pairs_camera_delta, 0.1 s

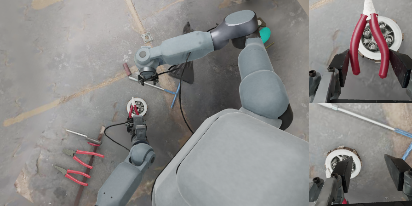R -28 -92 1203, 1 25 97, 100 -5 0, 48. L -101 70 1220, -19 -47 86, 98 -4 19, 53. Camera 1332, 0 -17 -98

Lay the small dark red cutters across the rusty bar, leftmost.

R: position x=+13 y=-26 z=+2 rotation rx=+0.7 ry=-0.5 rz=-2.5 grip=+1 | L: position x=-18 y=+28 z=-3 rotation rx=-0.3 ry=+0.1 rz=-5.0 grip=-41
